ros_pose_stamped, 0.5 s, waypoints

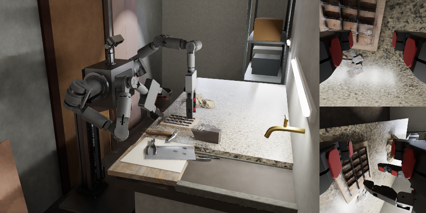R 315 115 112, 11 82 -56, 13 55 83, 106. L 492 186 52, 5 0 -100, -3 100 0, 106. Camera 936 -1679 798, -32 88 -34, 94 34 0
right_pose: {position: {x: 0.3154, y: 0.1145, z: 0.1121}, orientation: {x: 0.082, y: 0.879, z: 0.469, w: 0.019}}
right_gripper: {position: 0.1060}
left_pose: {position: {x: 0.4924, y: 0.1861, z: 0.0523}, orientation: {x: -0.016, y: 1.000, z: -0.001, w: 0.025}}
left_gripper: {position: 0.1060}

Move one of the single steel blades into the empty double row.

right_pose: {position: {x: 0.3246, y: 0.1009, z: 0.0961}, orientation: {x: 0.223, y: 0.839, z: 0.488, w: -0.093}}
left_pose: {position: {x: 0.4815, y: 0.1928, z: 0.0563}, orientation: {x: -0.197, y: 0.980, z: -0.004, w: 0.021}}
left_gripper: {position: 0.1057}
